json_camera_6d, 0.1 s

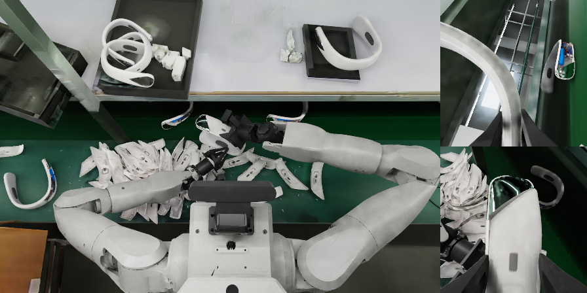R 19 -60 1121, -66 -12 74, 46 -84 28, 47. L 27 17 1296, 80 -59 7, 23 42 88, 17. Camera 1386, -1 -34 -94
{"right": {"position": [0.019, -0.060, 1.121], "rotation": [-0.593, -0.526, -0.609, 0.462, -0.842, 0.278], "gripper": 0.047}, "left": {"position": [0.027, 0.017, 1.296], "rotation": [0.549, 0.687, -0.477, 0.230, 0.424, 0.876], "gripper": 0.017}}

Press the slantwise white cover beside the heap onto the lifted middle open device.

{"right": {"position": [0.017, -0.059, 1.123], "rotation": [-0.591, -0.518, -0.618, 0.456, -0.847, 0.274], "gripper": 0.041}, "left": {"position": [0.027, 0.017, 1.296], "rotation": [0.549, 0.687, -0.476, 0.230, 0.423, 0.876], "gripper": 0.000}}
